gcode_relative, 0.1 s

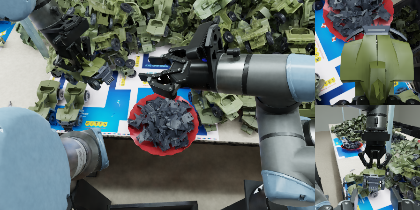R 214 53 352, 28 90 -35, 96 -29 1, 52. L 299 266 219, -14 -32 -94, -92 39 0, 19. Camera -118 -10 731, 53 7 -85, 12 -99 -1

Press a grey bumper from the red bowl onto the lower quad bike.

T1 G91 G1 X0.0 Y0.0 Z0.0 A-0.2 B0.0 C-0.1 S52.4
T2 G91 G1 X0.0 Y0.0 Z0.0 A0.0 B0.0 C0.0 S0.1
